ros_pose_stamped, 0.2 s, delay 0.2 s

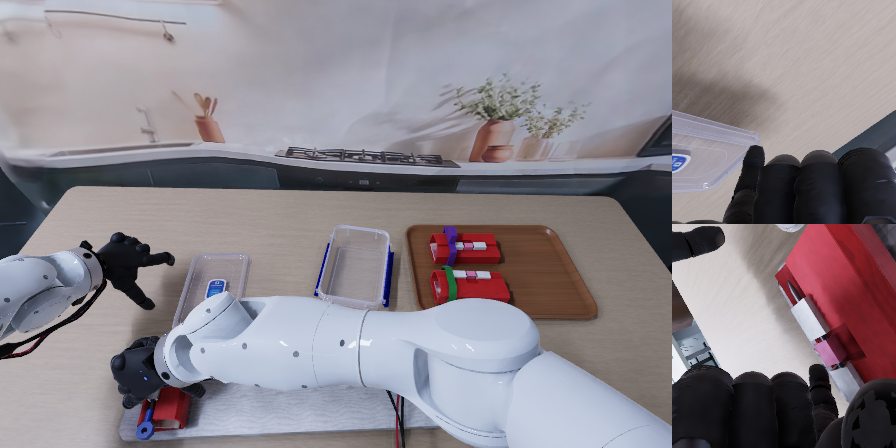R 342 292 56, 25 0 -97, 9 -100 3, 88, tips -41 -98 209, -33 -211 200, -10 -146 111, 0 -145 100, 18 -139 91. L 535 396 55, 1 -25 -97, 99 -11 4, 86, tips -21 91 211, -12 200 208, -2 137 116, 12 137 103, 26 136 94. Camera 84 -9 698, 69 0 -72, -1 -100 0
right_pose: {position: {x: 0.3419, y: 0.2924, z: 0.0563}, orientation: {x: 0.991, y: 0.047, z: 0.125, w: 0.008}}
right_gripper: {position: 0.0883}
right_thumb: {thumb_x: -0.0406, thumb_y: -0.0977, thumb_z: 0.2085}
right_index: {index_x: -0.0327, index_y: -0.2114, index_z: 0.2003}
right_middle: {middle_x: -0.0101, middle_y: -0.1455, middle_z: 0.1111}
right_ring: {ring_x: 0.0002, ring_y: -0.1452, ring_z: 0.0999}
right_little: {little_x: 0.0178, little_y: -0.1393, little_z: 0.0908}
left_pose: {position: {x: 0.5354, y: 0.3956, z: 0.0552}, orientation: {x: 0.741, y: 0.660, z: -0.083, w: 0.098}}
left_gripper: {position: 0.0863}
left_thumb: {thumb_x: -0.0212, thumb_y: 0.0914, thumb_z: 0.2111}
left_index: {index_x: -0.0118, index_y: 0.1995, index_z: 0.2081}
left_middle: {middle_x: -0.0018, middle_y: 0.1369, middle_z: 0.1158}
left_ring: {ring_x: 0.0121, ring_y: 0.1372, ring_z: 0.1029}
left_little: {little_x: 0.0263, little_y: 0.1357, little_z: 0.0940}

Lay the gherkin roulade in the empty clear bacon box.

right_pose: {position: {x: 0.3406, y: 0.2921, z: 0.0526}, orientation: {x: 0.991, y: 0.047, z: 0.125, w: 0.008}}
right_gripper: {position: 0.0869}
right_thumb: {thumb_x: -0.0407, thumb_y: -0.0975, thumb_z: 0.2085}
right_index: {index_x: -0.0328, index_y: -0.2116, index_z: 0.2003}
left_pose: {position: {x: 0.5422, y: 0.3919, z: 0.0409}, orientation: {x: 0.719, y: 0.683, z: -0.080, w: 0.103}}
left_gripper: {position: 0.0888}
left_thumb: {thumb_x: -0.0205, thumb_y: 0.0920, thumb_z: 0.2112}
left_index: {index_x: -0.0112, index_y: 0.1990, index_z: 0.2081}
left_little: {little_x: 0.0262, little_y: 0.1358, little_z: 0.0939}
